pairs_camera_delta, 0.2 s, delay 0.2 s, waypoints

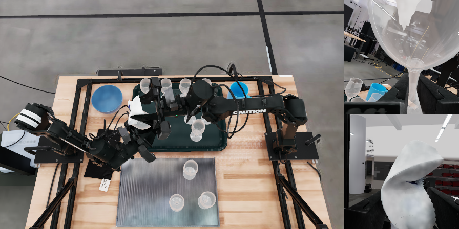R -109 -13 660, -95 8 -31, -20 -90 38, 39. L -53 40 793, 78 -63 2, 45 54 -71, 8. Camera 1047, -1 -42 -91

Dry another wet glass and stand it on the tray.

R: position x=+18 y=-25 z=-55 rotation rx=+0.2 ry=-0.2 rz=+0.6 grip=-5 | L: position x=+0 y=+0 z=+0 rotation rx=+0.4 ry=+0.1 rz=+0.5 grip=-8
